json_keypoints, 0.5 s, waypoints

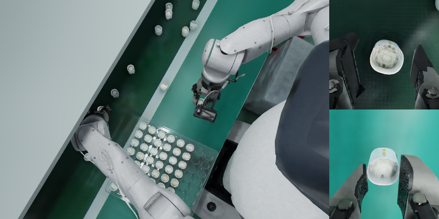R 240 -127 121, -7 34 -94, 99 17 -1, 28. L 568 68 39, 34 -37 -86, -73 -68 0, 44. Camera 266 103 1011, 9 -16 -98, -88 -48 0
{"right": {"points": [248.1, -168.2, 233.7, 216.4, -131.2, 121.5, 263.9, -123.2, 121.0]}, "left": {"points": [527.0, 112.2, 142.7, 544.5, 46.1, 39.0, 591.5, 90.0, 38.9]}}

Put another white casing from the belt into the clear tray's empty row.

{"right": {"points": [248.9, -169.0, 234.3, 231.3, -130.2, 121.7, 251.0, -126.8, 121.6]}, "left": {"points": [526.8, 112.1, 142.6, 560.6, 61.2, 38.8, 575.2, 74.9, 38.8]}}
